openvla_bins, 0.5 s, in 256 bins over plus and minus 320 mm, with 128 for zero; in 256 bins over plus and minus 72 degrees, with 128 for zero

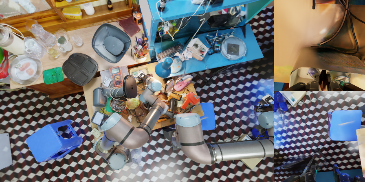R 776 102 992, 11 -7 99, -99 7 11, 37. L 53 -131 1382, -29 -32 90, -89 44 -13, 16. Camera 1395, 0 -17 -98

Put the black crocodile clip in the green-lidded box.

128 128 128 128 128 128 112 128 128 128 128 128 128 1
